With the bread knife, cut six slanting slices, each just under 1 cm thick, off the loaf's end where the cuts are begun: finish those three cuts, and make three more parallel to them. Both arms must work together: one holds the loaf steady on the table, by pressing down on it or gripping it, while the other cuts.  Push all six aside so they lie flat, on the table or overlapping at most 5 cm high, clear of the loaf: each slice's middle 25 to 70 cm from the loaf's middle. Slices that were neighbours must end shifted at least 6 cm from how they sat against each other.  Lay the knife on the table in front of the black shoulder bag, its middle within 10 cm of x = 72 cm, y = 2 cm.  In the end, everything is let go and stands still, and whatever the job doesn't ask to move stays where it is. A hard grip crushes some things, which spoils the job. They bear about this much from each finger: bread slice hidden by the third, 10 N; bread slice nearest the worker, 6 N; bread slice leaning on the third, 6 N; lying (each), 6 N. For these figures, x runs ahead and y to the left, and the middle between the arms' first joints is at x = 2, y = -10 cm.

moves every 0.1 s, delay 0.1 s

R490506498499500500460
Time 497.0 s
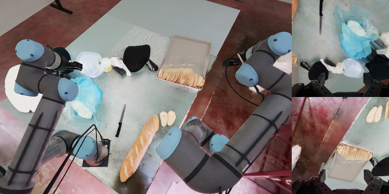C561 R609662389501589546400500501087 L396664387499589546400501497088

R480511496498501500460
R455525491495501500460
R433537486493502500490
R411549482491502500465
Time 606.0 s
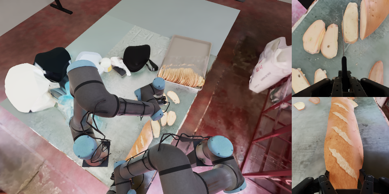C561 R460794266519581555587511453066 L514769385500600503402500483013

L501516466480499496490
L501511478487499498490
L500507488493499499490
L499504494497500500490
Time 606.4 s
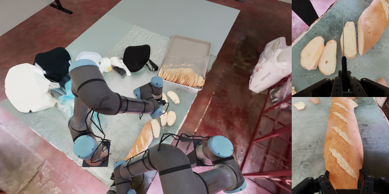C561 R460794266519581555587511453066 L514773376503599485402500482013

L499502498
hold
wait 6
L501504489498500500490
L502508478495499499490
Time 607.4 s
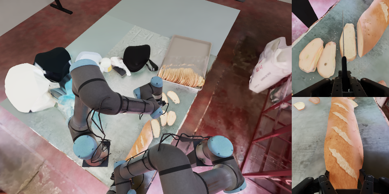C561 R460794266519581555587511453066 L514774375503599483402500482013

L503517452490499499490
L505524429485498498490
L506530410482498498490
L506533398480498498490
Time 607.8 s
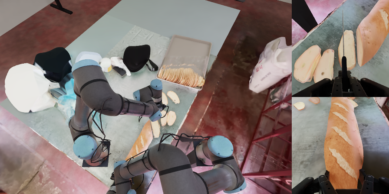C561 R460794266519581555587511453066 L513778366503597476402499482013

L508532395483498498490
L509529395486498499490
L509527406491498499490
L509526417495498499490
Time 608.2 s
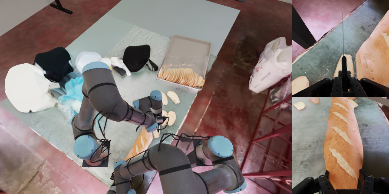C561 R460794266519581555587511453066 L514786341504593462402497480013

L506526440497498499490
L504526459
L502521475
L502516486
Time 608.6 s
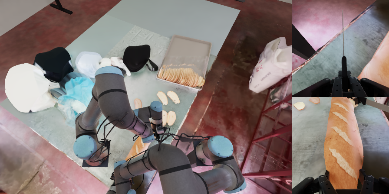C561 R460794266519581555587511453066 L515792325505591459402496479013

L501510496
L500506504
L499503515
L498501525500499500490
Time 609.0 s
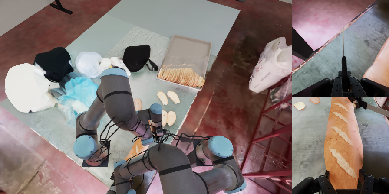C561 R460794266519581555587511453066 L515795323506591459402496478013

L498500534500498500490
L498500540500497500490
L497500547500496500490
L496500553500496500490
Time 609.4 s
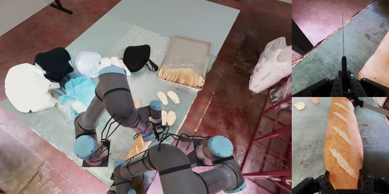C561 R460794266519581555587511453066 L515795331506591459403496477013

L494500558500497500490
L492500561
L490500562
L490500563
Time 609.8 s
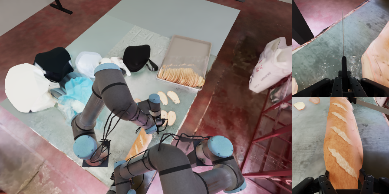C561 R460794266519581555587511453066 L514796344507591459403496474013

L489499563
L489499564
L488499564
L488499564500501500490
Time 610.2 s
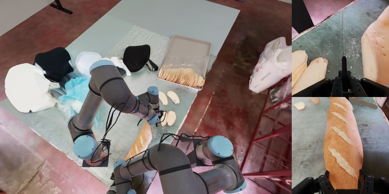C561 R460794266519581555587511453066 L512796359507591459404496474013

L487500564500502500490
L487500563
L487500563500503500490
L487499563
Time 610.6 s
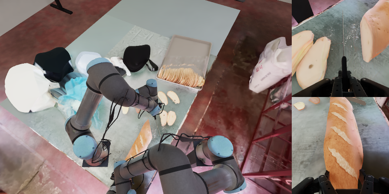C561 R460794266519581555587511453066 L509796374507591459403496475013

L487499563500503500490
L487499564
L488499559
L489499554
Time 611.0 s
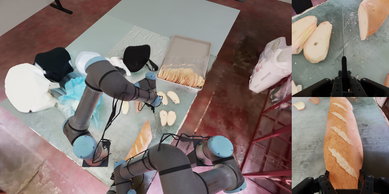C561 R460794266519581555587511453066 L506796389506591459403496477013

L492497540
L495495527
L495483511500501499490
L495472498499502498490
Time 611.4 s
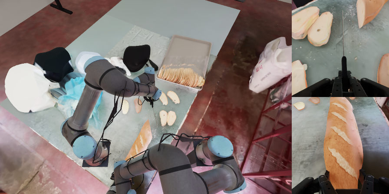C561 R460794266519581555587511453066 L504795400505591459403496478013

L491462477498503497490
L486454459497504495490
L481460442497504495490
L479469431497503496490
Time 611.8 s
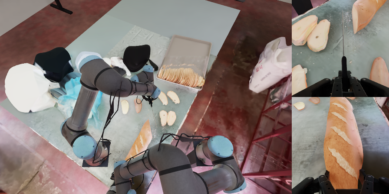C561 R460794266519581555587511453066 L502788396506590457402497480013

L480479437498502497490
L483488445
L489493462
L494496476
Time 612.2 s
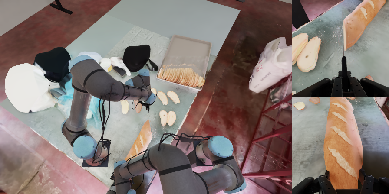C561 R460794266519581555587511453066 L496782381507589455402499482013

L498497487
L500498494
L501498498
L502499501
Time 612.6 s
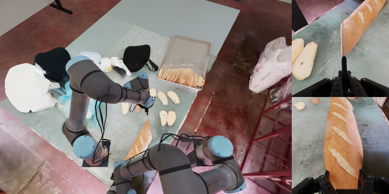C561 R460794266519581555587511453066 L494781376508589455402499482013

L502499502
L501500503
L501500503
L501500503
hold
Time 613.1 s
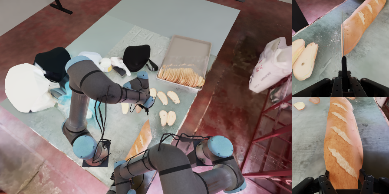C561 R460794266519581555587511453066 L495781377508589455402500482013

hold
L498501500
L498501499
hold
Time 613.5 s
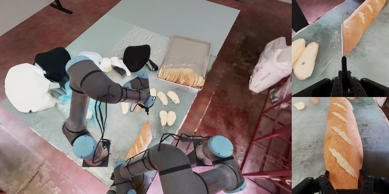C561 R460794266519581555587511453066 L495781377508589455402500482013

hold
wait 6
L501501501498500499490
L501503500496500499490
L500508500492500498490
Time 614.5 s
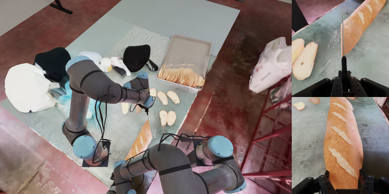C561 R460794266519581555587511453066 L495781377508589455402500482013

L498513500487499498490
L497517500483499497490
L496520500480499496490
L496521500479499495490
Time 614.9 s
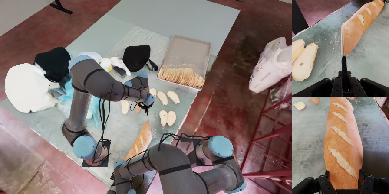C561 R460794266519581555587511453066 L495784377510584447402500482013

L496521500479498495490
L496519500481498496490
L497517500484499497490
L498514498488499498490
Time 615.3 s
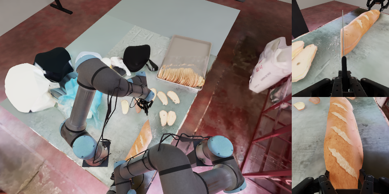C561 R460794266519581555587511453066 L494788377513574434402500481013

L499511496492500498490
L501508491495500499490
L502506486
L503504483500500500490
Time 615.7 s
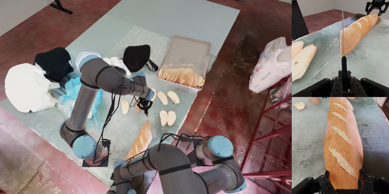C561 R460794266519581555587511453066 L494791376514568428402500481013

L504504481
L502504489504500501490
L501503498505500501490
L499505508507500502490
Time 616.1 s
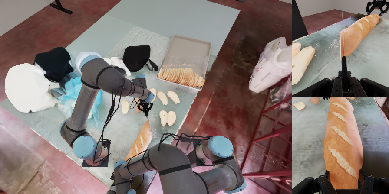C561 R460794266519581555587511453066 L494792372514569429402500480013

L497506515509500502490
L497506513509500502490
L498506509509500502490
L499506500509500502490
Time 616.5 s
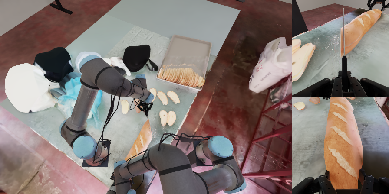C561 R460794266519581555587511453066 L494793374513573433402500480014

L501506492508500502490
L501505493509500503490
L501505497510500503490
L497504511512500503490
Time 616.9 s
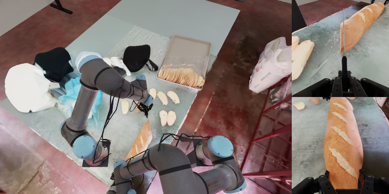C561 R460794266519581555587511453066 L494794374512578439402500480014

L495503524513500503490
L493502529514500503490
L493501531515500503490
L495500519514500503490
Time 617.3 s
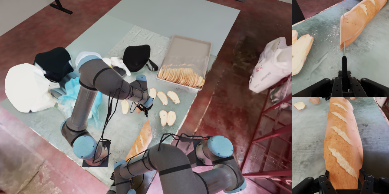C561 R460794266519581555587511453066 L493795378510584447402500480013

L498499506513500503490
L501499495511500503490
L503499487510500503490
L502500493508500502490
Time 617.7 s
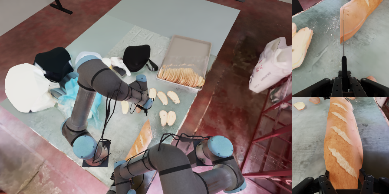C561 R460794266519581555587511453066 L493795381509590457402500480013

L500500501506500501490
L499501508504500501490
L499501513
L502501507
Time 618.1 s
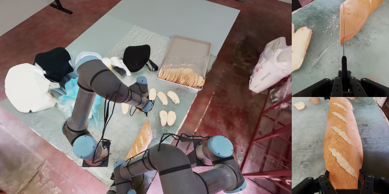C561 R460794266519581555587511453066 L493795380508592462402500480013

L506501500
L509499492
L512495487
L512489488
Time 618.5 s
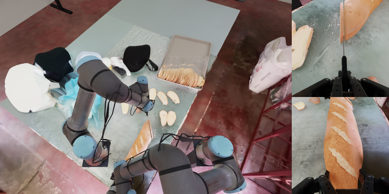C561 R460794266519581555587511453066 L494795381507593463402500480013

L510482491
L511480494
L511480495
L515484496
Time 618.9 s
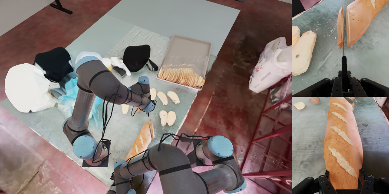C561 R460794266519581555587511453066 L496791378507593463402500480013

L519487496
L521490493
L521492489499500500490
L520493481497500499490
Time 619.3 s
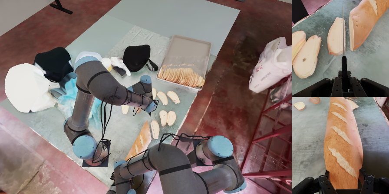C561 R460794266519581555587511453066 L500788377507593463402500480013

L519492474496500499490
L515493474495500499490
L511494475496500499490
L507496482497500500490
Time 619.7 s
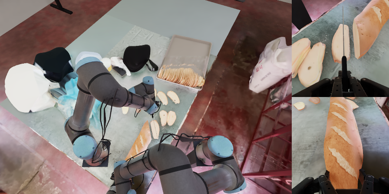C561 R460794266519581555587511453066 L505786372508592461402500480013

L504498488
L502499494
L501500497
hold
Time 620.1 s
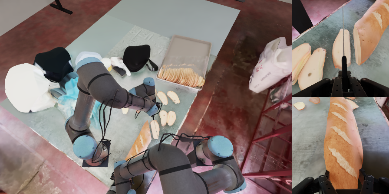C561 R460794266519581555587511453066 L506786369508591459402500480013

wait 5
L503500488
L506500476501501501490
L513501449502503502490
L519501426503504502490
L522503408504505503490
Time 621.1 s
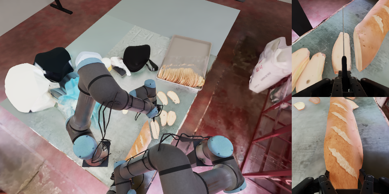C561 R460794266519581555587511453066 L507786362507591459402499481013

L524504397504506503490
L521508397503506502490
L519511400503507502490
L513518418502506501490
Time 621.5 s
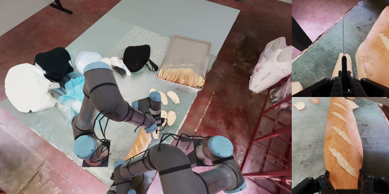C561 R460794266519581555587511453066 L512787339503592462401497485013

L509523435501505500490
L505524457500503500490
L502524474
L500518487
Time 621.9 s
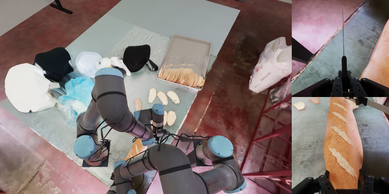C561 R460794266519581555587511453066 L514792322501593463401496490013

L499512495
L497507506
L496504516
L495502527
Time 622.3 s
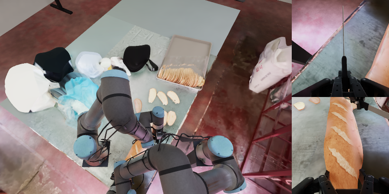C561 R460794266519581555587511453066 L514795320500593462401496490013

L494501535
L493501542501499500490
L492501547
L491501553
